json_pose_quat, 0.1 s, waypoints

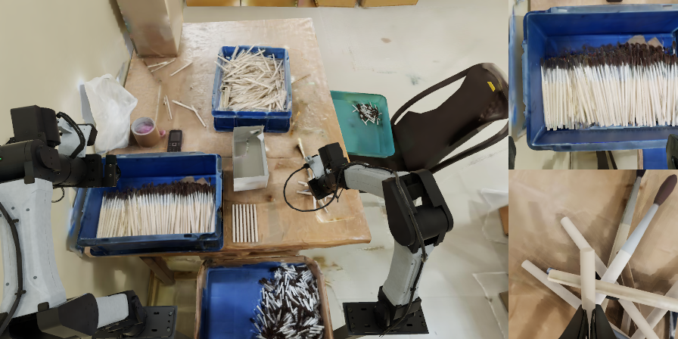R 399 -198 41, 33 18 -92, 46 -89 -1, 5. L 270 376 355, 48 0 -88, 2 -100 1, 98. Camera -112 26 950, 55 -2 -84, -2 -100 1
{"right": {"position": [0.399, -0.198, 0.041], "rotation": [0.049, -0.953, -0.234, -0.188], "gripper": 0.005}, "left": {"position": [0.270, 0.376, 0.355], "rotation": [0.003, 0.969, 0.010, 0.247], "gripper": 0.098}}

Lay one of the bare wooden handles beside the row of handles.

{"right": {"position": [0.401, -0.197, 0.063], "rotation": [0.047, -0.953, -0.230, -0.193], "gripper": 0.001}}
